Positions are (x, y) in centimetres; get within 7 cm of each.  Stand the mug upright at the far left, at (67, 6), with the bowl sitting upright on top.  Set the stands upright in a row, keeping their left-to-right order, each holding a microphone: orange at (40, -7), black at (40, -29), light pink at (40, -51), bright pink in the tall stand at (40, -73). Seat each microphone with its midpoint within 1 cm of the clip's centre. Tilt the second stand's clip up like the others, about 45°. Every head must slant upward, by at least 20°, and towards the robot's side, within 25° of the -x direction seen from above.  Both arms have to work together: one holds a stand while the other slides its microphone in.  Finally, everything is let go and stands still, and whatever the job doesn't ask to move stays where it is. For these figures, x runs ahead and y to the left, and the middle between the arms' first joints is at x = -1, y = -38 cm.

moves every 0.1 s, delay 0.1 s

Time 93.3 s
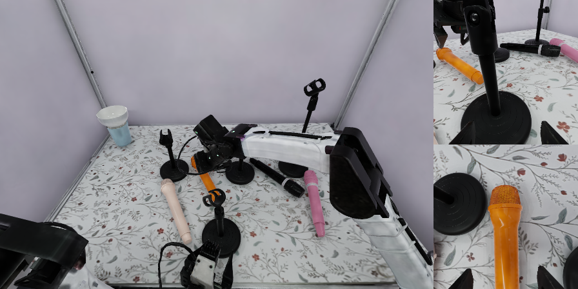C540 R488627373467582547590512542061 L499627304540515591592501460061

L490500508504491497500
L491499506503493498500
L494496503502495498500
L497495501501497498500
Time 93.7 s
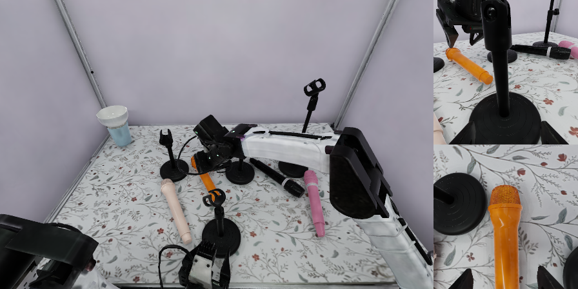C540 R488627373467582547590512542061 L497627306534512593594501465061

L499497500
L501498499
L502498499
L503499499
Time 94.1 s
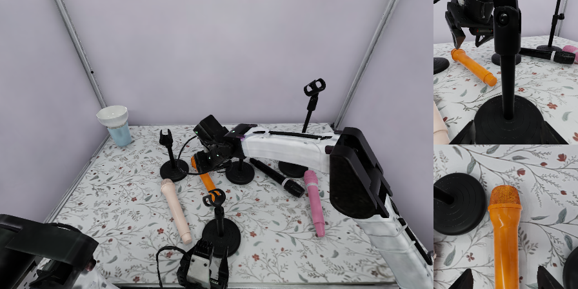C540 R489627373467582547590512542061 L496627306532511594595499468061

L502499499
L502499499
hold
L502499499
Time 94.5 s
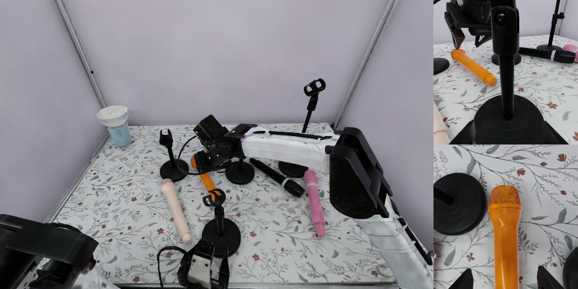C540 R489627373467582547590512542061 L496627306532511594595501468061

L502499499
L502498499
L501499499
R496506505 L506497505500502499500
R492513510 L511496512500504498500
R488522515 L513498521500503498500
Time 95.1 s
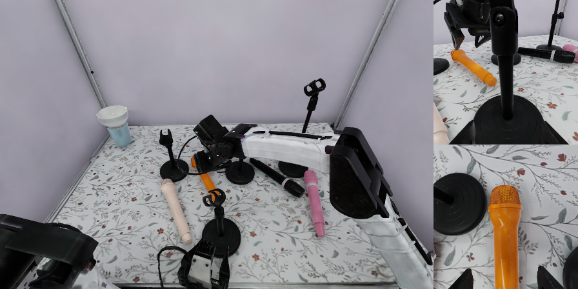C540 R488628374467582547590512542061 L497626307532511594595500468061

R486526518 L512503526
R488521515 L508509521500503503500
R488514513 L508511516500503503500
R487506513502498502500 L508509512500503503500
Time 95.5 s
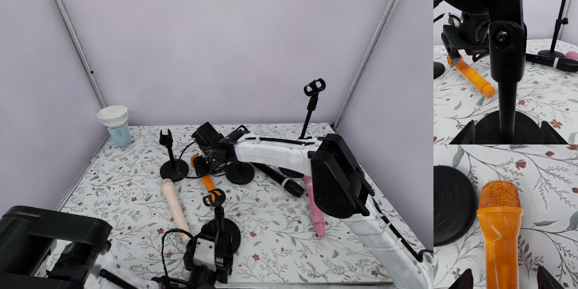C540 R487637377469583546590511541061 L499625314532510594595498469061

R486503513503498503500 L507509512500502502500
R490504510502498502500 L505510509500502503500
R493506508 L504510507500502503500
R492505509 L504510505500502503500
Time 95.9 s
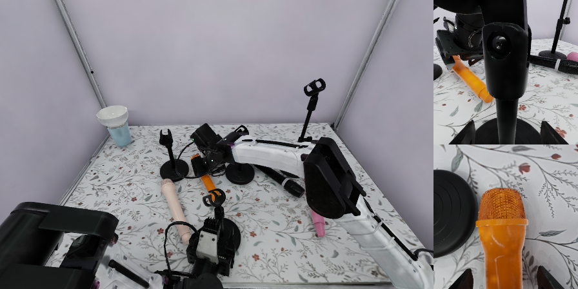C540 R485639379468583546590512541061 L500625317532511594595498468061

R490504510503499501500 L504510506
R491504509502499501500 L503510506
R492505508 L502510505
R492505507 L502509503
